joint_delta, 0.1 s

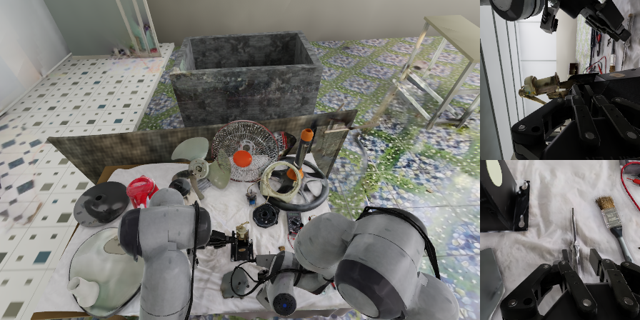R joints 38 10 4 -158 -118 152 -21, 308 -58 25, 57 -3 -82, -5 -100 0, 35. L joints -17 35 30 -135 -82 72 77, 400 104 148, -7 -100 0, -1 0 -100, 11. Camera -58 73 1108, 69 -2 -72, -6 -100 -3

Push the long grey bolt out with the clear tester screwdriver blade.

R502511505504500496506501 L500500500500500500500489
